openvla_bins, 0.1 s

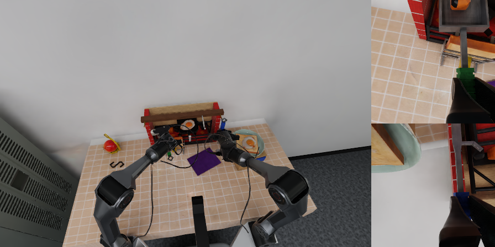R 189 40 926, 6 -33 94, -100 -5 5, 18. L -96 119 917, -10 20 97, 95 -27 16, 18. Camera 939, -3 -65 -76

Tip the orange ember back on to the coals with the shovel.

128 128 128 128 128 128 0 128 128 128 128 128 128 0
